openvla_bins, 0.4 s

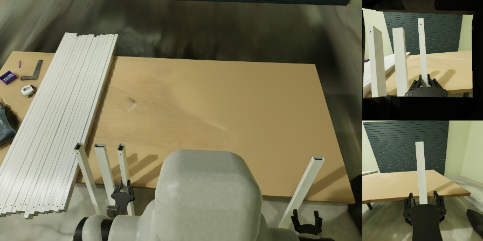R 479 356 979, 7 -89 44, 100 6 -4, 71. L -224 251 1031, 9 -89 45, 100 8 -4, 18. Camera 1072, 0 -55 -84

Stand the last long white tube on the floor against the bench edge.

128 128 128 128 128 128 255 126 135 132 131 127 126 18
